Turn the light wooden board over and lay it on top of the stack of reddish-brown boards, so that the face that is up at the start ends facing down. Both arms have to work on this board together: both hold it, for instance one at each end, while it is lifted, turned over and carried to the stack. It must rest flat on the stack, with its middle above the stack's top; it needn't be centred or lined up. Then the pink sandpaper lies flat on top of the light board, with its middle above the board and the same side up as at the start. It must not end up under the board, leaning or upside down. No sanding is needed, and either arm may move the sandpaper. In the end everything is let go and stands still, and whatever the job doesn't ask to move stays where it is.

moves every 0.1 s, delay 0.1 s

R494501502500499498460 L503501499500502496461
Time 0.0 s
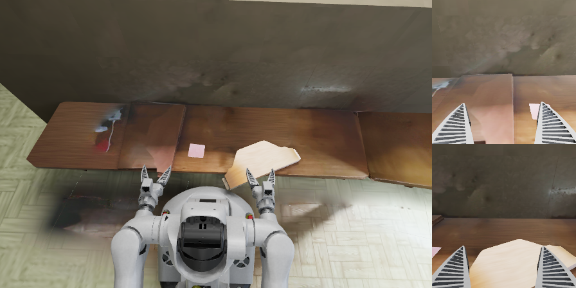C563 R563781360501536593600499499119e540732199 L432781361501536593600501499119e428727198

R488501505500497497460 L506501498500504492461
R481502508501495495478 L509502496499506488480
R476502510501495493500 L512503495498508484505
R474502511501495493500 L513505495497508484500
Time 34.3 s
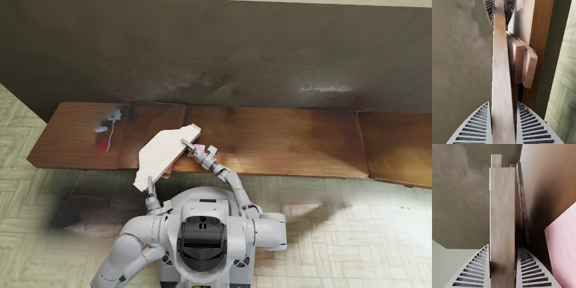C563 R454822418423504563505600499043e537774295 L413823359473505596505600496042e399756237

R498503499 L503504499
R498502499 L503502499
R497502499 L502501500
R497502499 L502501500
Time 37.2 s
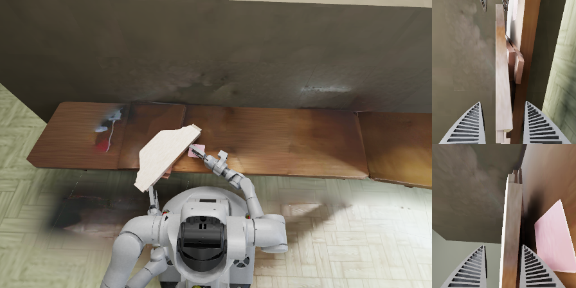C563 R470818406420507559512599504058e550778282 L419824342474505596506600496070e408753223

R504495502510489486500 L506502477
R503495503510488487500 L503501491
R503494503511487488500
R504496504511488488500 Le510498493
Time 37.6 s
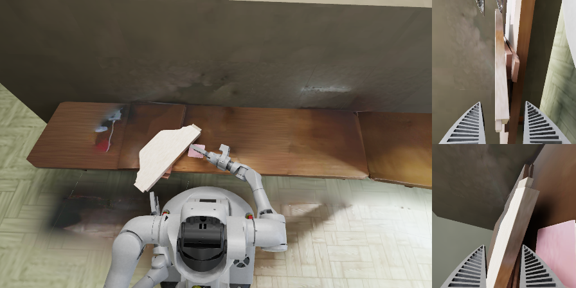C563 R471816406413515548528594520058e558777289 L421825335474506596506600495070e413750217

R505497505511488488500 L500498501e513498492
R504497505512487488500 L501502498
R506497506512487489500
R507497506511488490500
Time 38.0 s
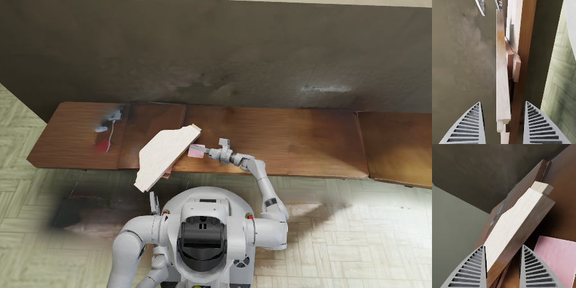C563 R472815407409523535537584540058e565773300 L421824335474505596506600496070e416749215

R507497507512489489500
R507496507512488489500 Le511499494
R507496506512488490511 Le513498493
R509496507513488490511 L500502498
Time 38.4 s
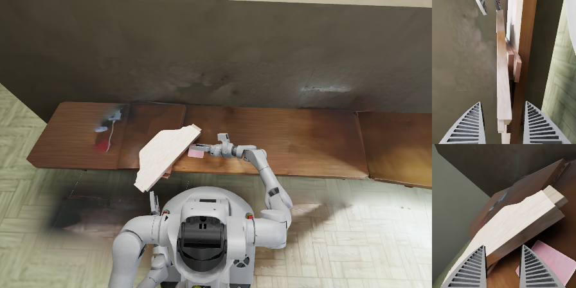C563 R473815408408532523540570559061e569768310 L421824335474505596506600496070e417749215

R508496505513488490516
R509496506512489490511
R510497504512489490515
R510498503512488490511 Le509499496
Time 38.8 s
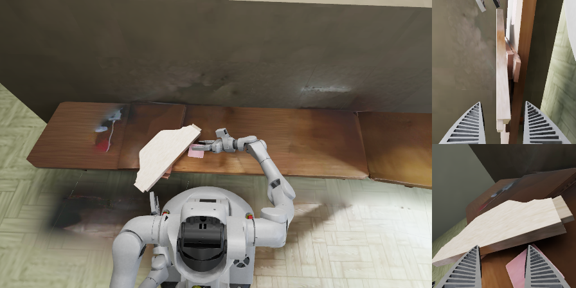C563 R476814409410542514537553576080e572763317 L421824335474505596506600496070e419749214

R510497503512488489516 Le511499495
R510497504512489489511
R511497501512489489515
R511498500511488488511
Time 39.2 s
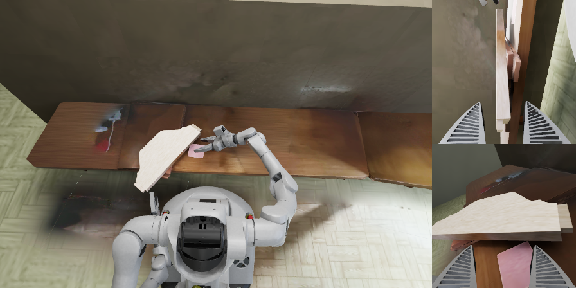C563 R479815409416554508530535589099e575758323 L420824335474505596506600496070e421748212

R512499499511488487506e505489510
R512498500511489488500e505489509 Le508499497
R511502497509489488500 Le509499497
R512504498509489487500
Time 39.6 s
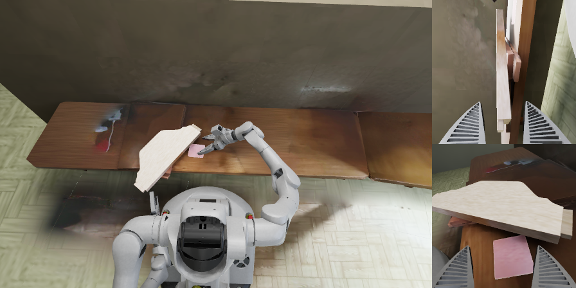C563 R483815407426567504519516597106e577753326 L420824335474505596506600496070e422748212

R508507501510488488500
R505511501510487488500
R498515503506492492500
R494514505502497497500 Le508499498
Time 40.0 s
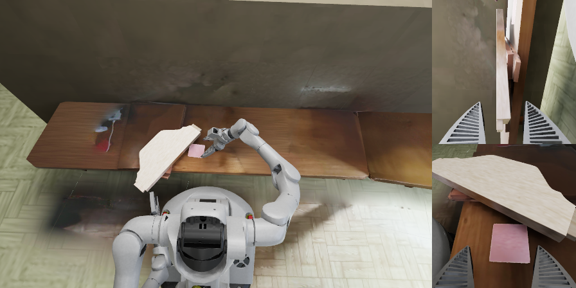C563 R485820407437578502505502600106e577750330 L420824335474505596506600496070e424748211

R494515504 Le509499497
R496513504
R497511503
R498510502e498497504
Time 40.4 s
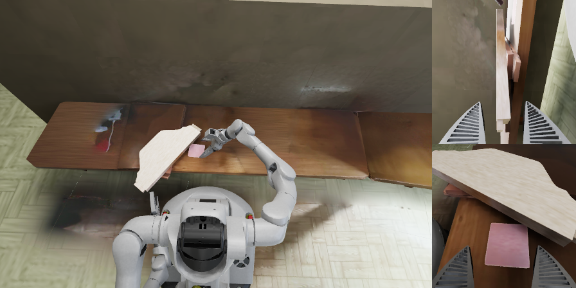C563 R483825408438579501503501600106e573750331 L421824335474505596506600496070e426748211

R499509501501499499500e499496504
R500503504
R500504503
R499506502 Le508499498
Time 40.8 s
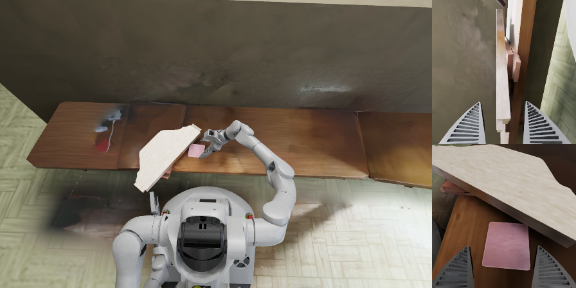C563 R482828408439579501503500600106e572750332 L420824335474505596506600496070e426748211

R499506502 Le509499498
R500505502
R501503501
R502502501
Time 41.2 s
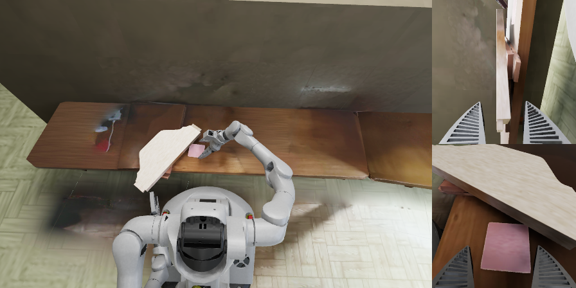C563 R480829409438579501503500600106e570750332 L421824335474505596506600496070e428747210

R503502501
R503502501
R503502501
R503502501
R502501501
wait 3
R499502500
R497503501
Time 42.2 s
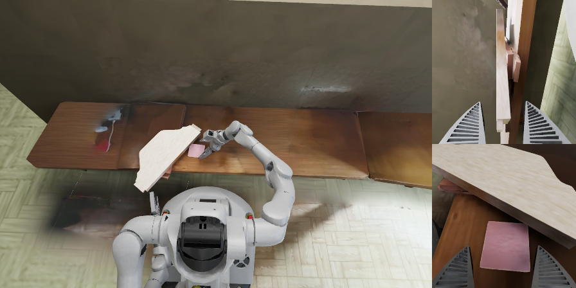C563 R481829409439579501503500600106e570750332 L420824335474505596506600496070e428747210

R496503501
R495502501
R495503501
R494503501
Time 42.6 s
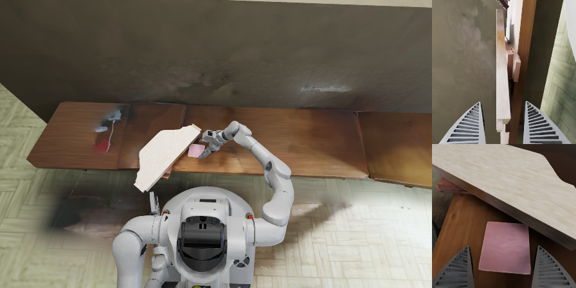C563 R480831409439579501503500600106e568750332 L420824335474505596506600496071e428747210

R495503501
R496503501
R497505501
R497505500
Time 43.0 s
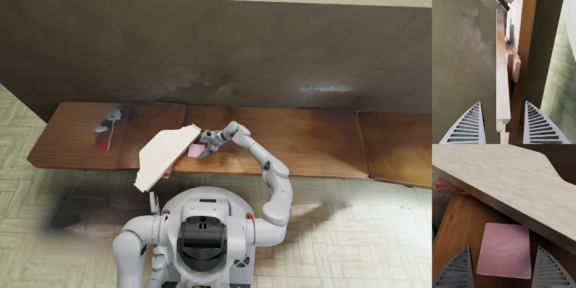C563 R478832410439579501503500600106e567751333 L421824335474505596506600496071e428747210

R497504500
R499504499
R502504499
R503504499
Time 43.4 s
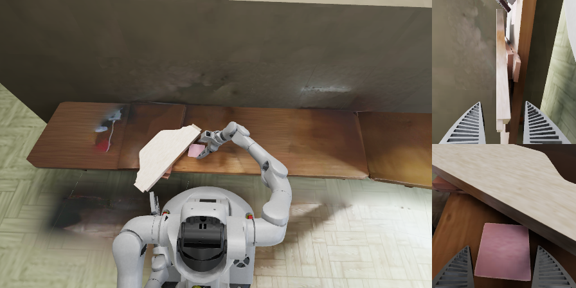C563 R478833410439579502503500600106e566751333 L421824335474505596506600496071e428747210

R504505499
R505505498
R505505498
R505505498
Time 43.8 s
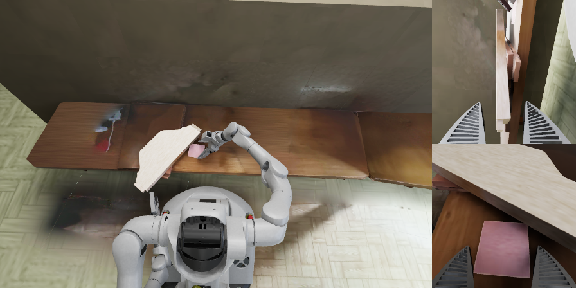C563 R479834410439579502503500600106e566751332 L421824335474505596506600496071e428747210

R505505498
R505505498
R505505498
R505506497
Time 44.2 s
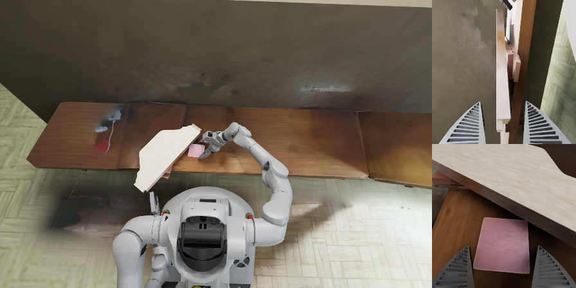C563 R480835410439579502503499600106e566751332 L421824335474505596506600496071e428747210

R505506497
R500500500500500500500
hold
hold
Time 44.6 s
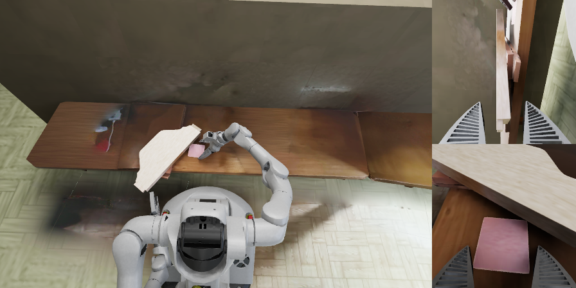C563 R480835411438579502502499600106e567751332 L421824335474505596506600496071e428747210

hold
R500500499500500500495
R498499500500500500495
R498499500500500500494
R499500500500500500494
R500500500500500500494
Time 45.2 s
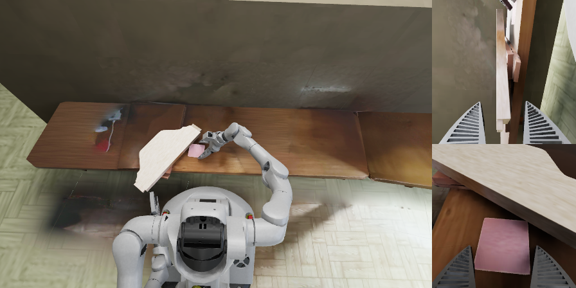C563 R480835410438579502502499600100e566751332 L421824335474505596506600496071e428747210

R500500501500501500494
R500500501500501500494
R500500501500500500494
R500500501500500500494
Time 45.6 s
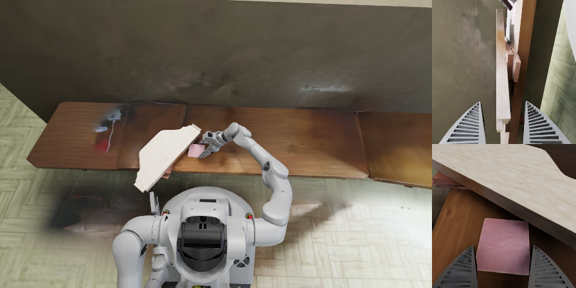C563 R480835410438579502502499600092e566751332 L421824335474505596506600496071e428747210

R500500501500501500494
R500500502500501500494
R500500502500500500495
R500500501500500500494
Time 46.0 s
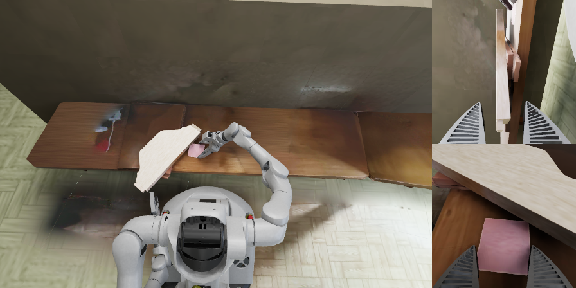C563 R479835410438579502502499600087e566751332 L421824335474505596506600496071e428747210

R501500501500500500507
hold
hold
hold
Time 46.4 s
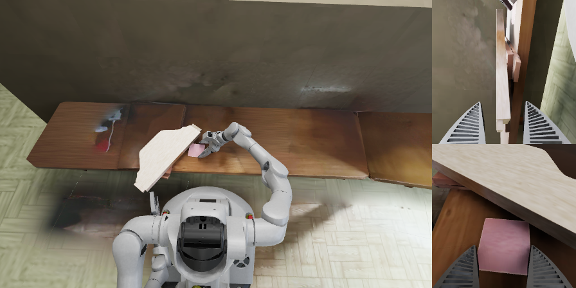C563 R480835410438579502502499600086e566751332 L421824335474505596506600496071e428747210

hold
R500497499
R501493499
R509489493
R517487488
R523488483
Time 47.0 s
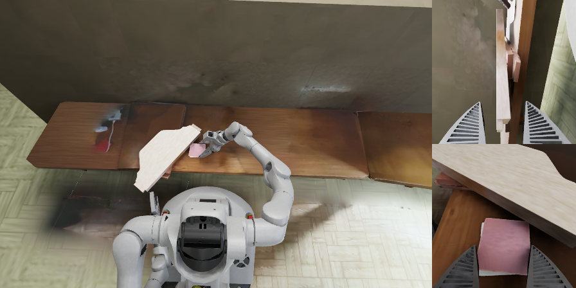C563 R482832409439579502501498600086e570751331 L421824335474505596506600496071e428747210

R525489480
R518472484
R510456490
R491451498
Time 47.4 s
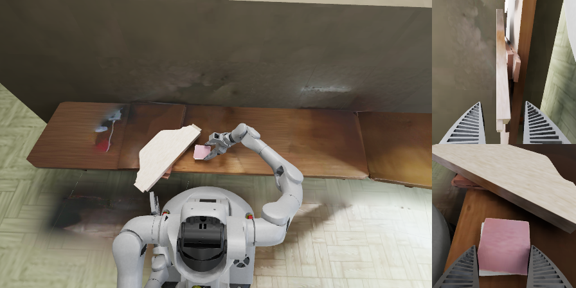C563 R489823403439579502501499600086e581749328 L421824335474505596506600496071e428747210

R477453503500501500500
R466466502
R461478500500501500500
R461486499
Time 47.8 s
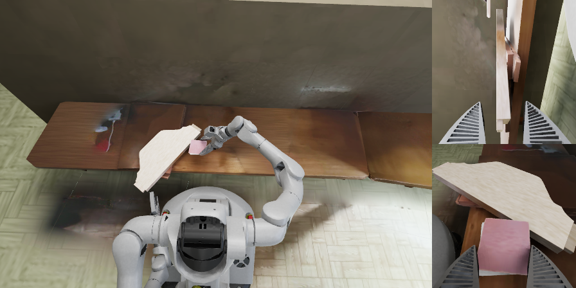C563 R481809404440580503503499600086e579745332 L421824335474505596506600496071e428747210

R460490497
R461494498500500500500
R461496498500501499500
R461497498
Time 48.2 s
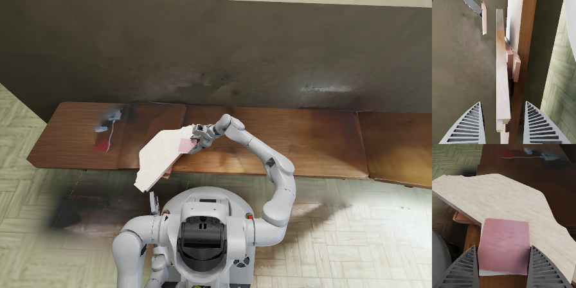C563 R466806404440580503504499600086e569744337 L421824335474505596506600496071e428747210

R461498498499501499500
R462500498
R461500498500501499500
R461501497
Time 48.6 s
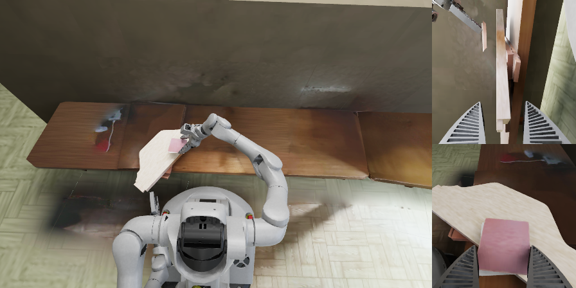C563 R452806404441581503506500600086e556743339 L421824335474505596506600496071e428747210

R461501497
R462504498500501499500
R463505498
R467505496
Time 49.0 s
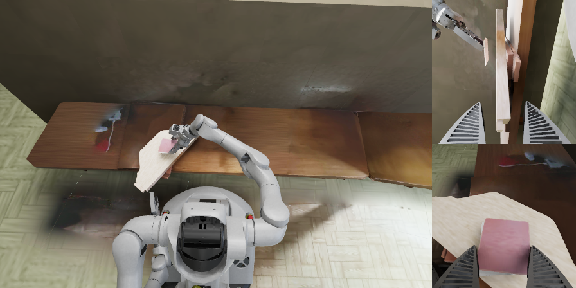C563 R437808403443582504507500600086e542742340 L421824335474505596506600496071e428747210

R475504497500500499500
R485508498
R491511500
R495512500
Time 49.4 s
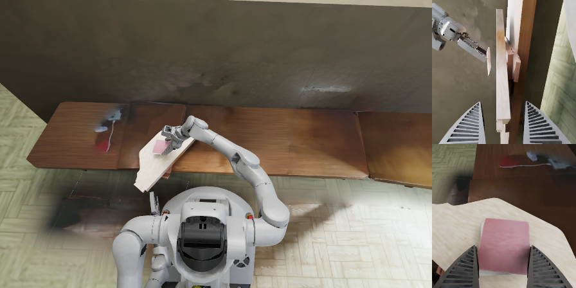C563 R430811403444583505508500600086e533740338 L421824335474505596506600496071e428747210

R496511498
R496509498
R497508498
R497508498
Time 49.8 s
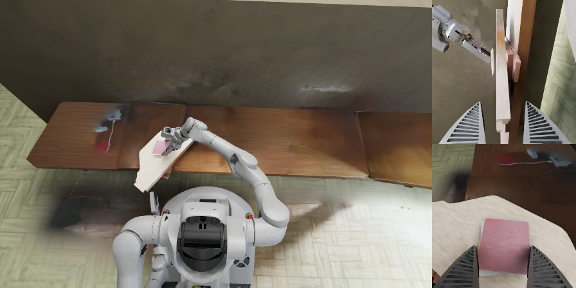C563 R428815403444583505508500600086e531740337 L421824335474505596506600496071e428747210

R497508498
R497507498
R497506498
R498504498
